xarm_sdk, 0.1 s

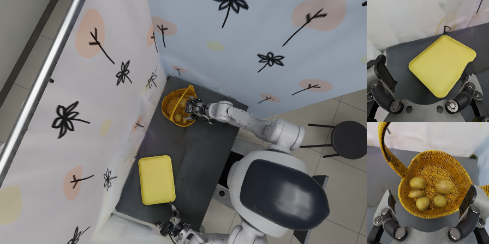R 454 -231 197, 80 15 -58, 19 -98 0, 121. L 352 354 209, 93 -24 -29, -26 -97 -1, 121. Camera 393 -28 1371, 4 -10 -99, -92 -40 0
right.set_servo_cartesian([453.5, -230.9, 196.8, 179.7, -54.2, 10.9])
right.set_gripper_position(850)
left.set_servo_cartesian([352.3, 353.6, 209.4, -177.1, -73.2, -17.7])
left.set_gripper_position(850)

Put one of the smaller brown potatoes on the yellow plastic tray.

right.set_servo_cartesian([453.6, -221.3, 195.4, 178.7, -54.3, 9.6])
right.set_gripper_position(573)
